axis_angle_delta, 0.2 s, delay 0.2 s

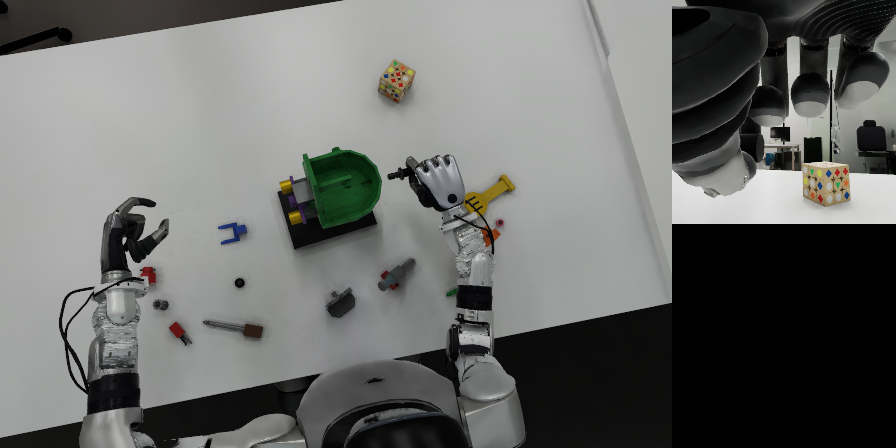R 402 -150 92, 63 34 -70, -71 -12 -69, 14, tips -7 -84 130, -8 -112 130, 2 -77 89, 16 -82 84, 33 -86 75. L 358 283 205, 51 -75 -42, 85 49 17, 27, tips -6 77 134, -7 116 132, 3 80 84, 18 83 80, 32 84 73. Camera 136 38 864, 24 -4 -97, -17 -99 0

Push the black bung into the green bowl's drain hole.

right position: 0.1 1.2 0.3; rotation: -0.67 -0.34 0.65 1.5; gripper: 0.0; thumb: 0.0 0.0 0.0; index: 0.0 0.0 0.0; ring: 0.0 0.0 0.0
left gripper: 3.1; thumb: 0.0 0.0 0.0; index: 0.0 0.0 0.0
